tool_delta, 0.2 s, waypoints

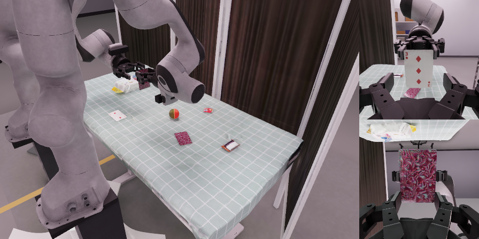R -148 435 987, -64 10 76, -77 -2 -64, 52. L -188 465 1032, 66 5 -75, -75 0 -66, 76. Camera 679, 0 56 83, 100 0 0

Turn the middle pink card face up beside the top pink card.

R472499496498488497490 L514497505500505500499
